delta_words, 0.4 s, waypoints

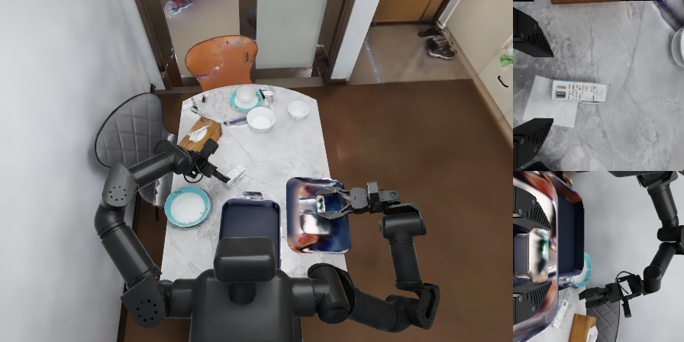R 244 994 426, -94 34 4, 4 0 100, 70. L -145 1162 646, 33 90 27, 74 -7 -67, 84. Camera 1285, 1 87 50, 100 -2 0

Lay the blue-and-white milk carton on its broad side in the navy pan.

R right 0 tipaway 0 close 42 L right 24 up 2 away 13 tipaway 2 cw 4 tipleft 3 open 1
